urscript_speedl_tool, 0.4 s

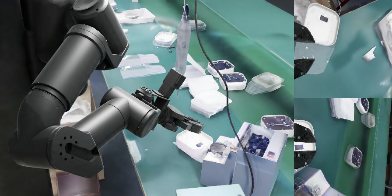R 159 652 915, 71 56 43, 52 0 -85, 18. L -219 679 1735, 18 79 59, 96 0 -29, 35. Camera 754, 0 51 86, 100 0 0

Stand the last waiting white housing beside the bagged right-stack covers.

speedl(in_tool([-0.001, 0.001, 0.000, 0.00, 0.00, 0.01]), a=5) # right
rq_move(211) # right
speedl(in_tool([0.037, -0.027, 0.033, 0.03, -0.01, -0.02]), a=5) # left
rq_move(174) # left
